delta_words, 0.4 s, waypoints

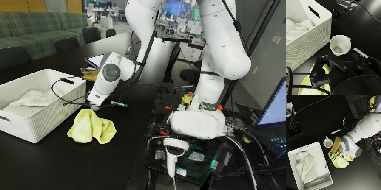R -193 487 678, -31 77 55, 87 -1 50, 88. Camera 575, 8 53 85, 99 -14 0

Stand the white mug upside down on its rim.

R left 16 down 13 away 15 tipnear 2 open 1
